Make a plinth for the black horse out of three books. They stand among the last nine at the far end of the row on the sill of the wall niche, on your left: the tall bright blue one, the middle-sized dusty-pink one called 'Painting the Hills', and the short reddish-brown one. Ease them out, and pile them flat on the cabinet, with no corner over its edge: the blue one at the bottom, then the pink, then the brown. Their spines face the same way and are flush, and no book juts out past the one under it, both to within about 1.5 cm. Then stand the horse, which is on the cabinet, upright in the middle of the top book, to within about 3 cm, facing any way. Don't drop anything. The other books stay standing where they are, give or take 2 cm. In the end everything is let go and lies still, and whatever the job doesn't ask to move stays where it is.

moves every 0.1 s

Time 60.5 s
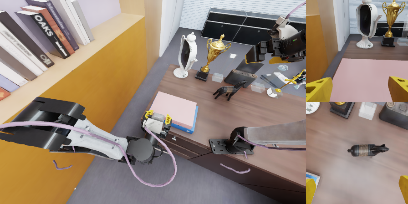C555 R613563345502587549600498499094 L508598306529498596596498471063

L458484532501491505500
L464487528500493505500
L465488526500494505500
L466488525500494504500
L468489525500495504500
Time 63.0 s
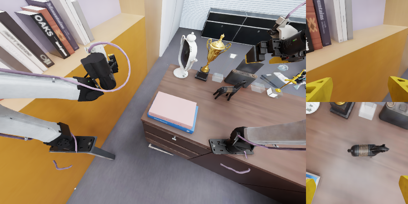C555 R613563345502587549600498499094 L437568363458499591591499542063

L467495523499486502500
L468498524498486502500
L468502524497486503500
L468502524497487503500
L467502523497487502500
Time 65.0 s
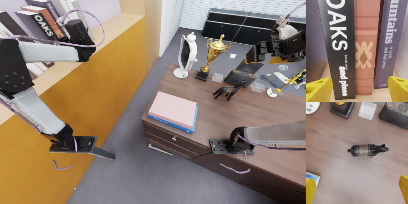C555 R613563345502587549600498499094 L381562397412499548548498588063

L488509514497499501500
L491510513497499501500
L494510512497500501500
L498511510496500501500
L497510509496500501500
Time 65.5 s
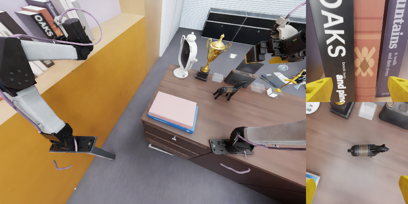C555 R613563345502587549600498499094 L377562399412499547547498588063

L496510509497500501500
L494510510497500500500
L495511509497500500500
L498510508497500501500
L501511507497500501500
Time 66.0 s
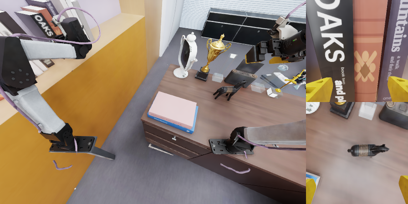C555 R613563345502587549600498499094 L375562400412499547547499588063

L502511506497500501500
L502510506
L502509506
L502509506
L502509506
L502509506
L502509505
L502508504
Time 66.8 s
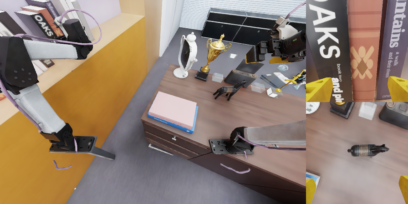C555 R613563345502587549600498499094 L375564402412500547547501588063

L501504502
hold
hold
hold
hold
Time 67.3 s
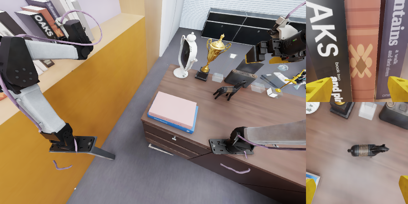C555 R613563345502587549600498499094 L375564402412500547547501588063

hold
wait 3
L496500502
L492500505
L489500507
L485500508
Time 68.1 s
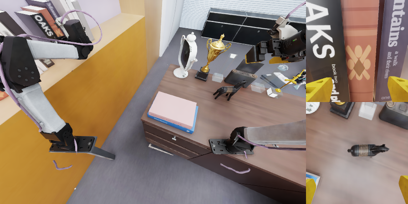C555 R613563345502587549600498499094 L374564403411499546546501589063

L482500509
L480500510
L482501510
L485502508
L490503506
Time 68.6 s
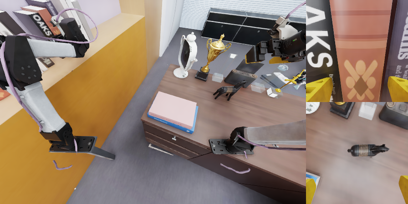C555 R613563345502587549600498499094 L367564406411499546546499589063

L494504504498502500500
L497503503498502500460
L497503502498501500460
L497503501498501500460
L497503501498501499463
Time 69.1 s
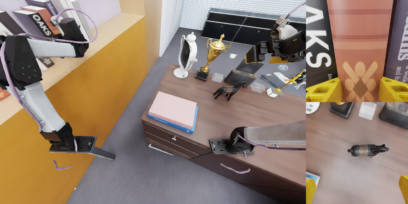C555 R613563345502587549600498499094 L367564407412499547547499588039

L497503501498501499463
L497503501498501500463
L506503496
L516503492
L524504487
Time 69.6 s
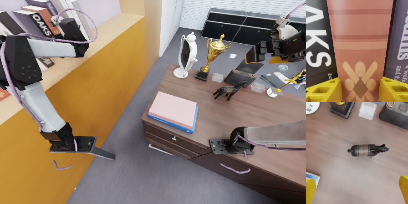C555 R613563345502587549600498499094 L368564407412499547547499588039

L530503482
L524503484
L514503488
L503503491498499499524
L500503492498499499524
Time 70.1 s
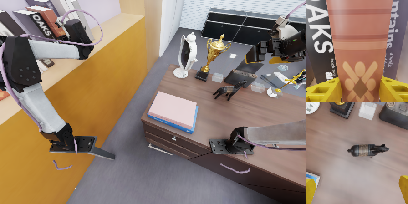C555 R613563345502587549600498499094 L375564405412499548548500588050

L500503492498499499522
L500501492
L500500492
L500500492
L491499496
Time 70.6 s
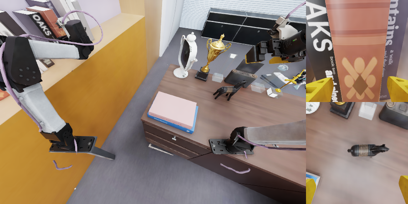C555 R613563345502587549600498499094 L375565405412499548548501588061

L483499501
L480499503
L477499506
L485501506
L494503505
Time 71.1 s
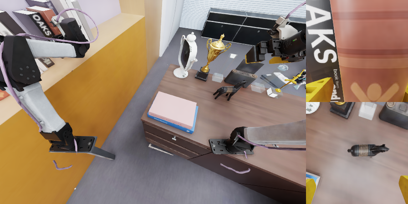C555 R613563345502587549600498499094 L369564405411499546546500589061

L499504503498502500460
L500503502499502499460
L499502501499501499460
L499502501499501499462
L499503501499501500462
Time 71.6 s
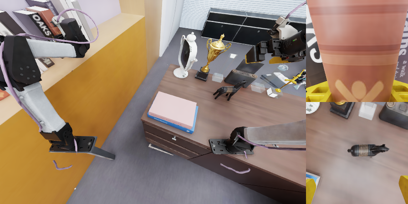C555 R613563345502587549600498499094 L369564406412499547547501588039

L499502501499501500462
L508502496
L516503492
L526503485
L535502479
L540502475
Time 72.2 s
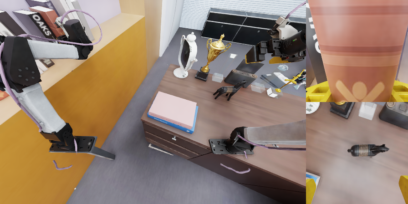C555 R613563345502587549600498499094 L376564403412499548548499588039

L539502473
L536502472498498500490
L533502472498497500490
L522502477498497500490
L518501479497497500490
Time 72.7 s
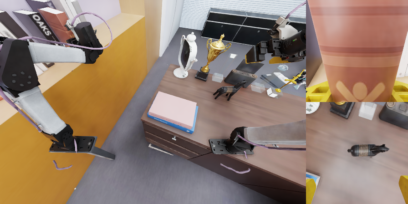C555 R613563345502587549600498499094 L391564397413499549549499587039

L515501480497497500490
L516501479497498500490
L515501481
L513496482498500500490
L512492483499501500490
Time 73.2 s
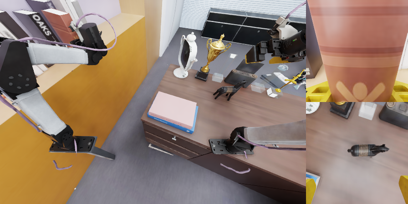C555 R613563345502587549600498499094 L397564393413499549549501587039

L509489484499503500490
L505486486500503500490
L499486488
L497488490
L497491491
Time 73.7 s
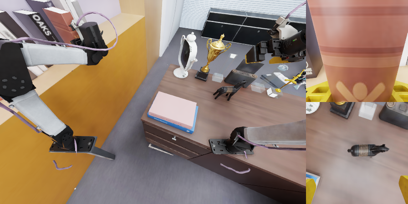C555 R613563345502587549600498499094 L400563391414500551551502586039

L497492491
L497492491
L497492491
L497492491
L497492491
L497492493
L498495496
